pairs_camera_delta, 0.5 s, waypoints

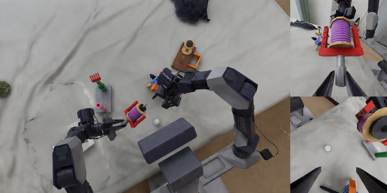R 79 25 932, -36 36 86, -86 -49 -15, 79. L -105 133 926, 81 -12 57, 42 79 -45, 21. Camera 1070, 0 -21 -98

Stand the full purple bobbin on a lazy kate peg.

R: position x=-11 y=-19 z=-49 rotation rx=+2.6 ry=-12.0 rz=-1.1 grip=+1 | L: position x=+36 y=-8 z=-1 rotation rx=-4.2 ry=+3.5 rz=+1.4 grip=-21
